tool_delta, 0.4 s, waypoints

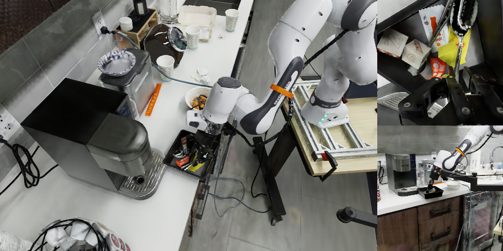R 19 789 426, -30 91 -27, 64 -2 -77, 22. Camera 833, 0 80 60, 100 0 0

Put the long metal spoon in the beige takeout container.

R500498504502500501501
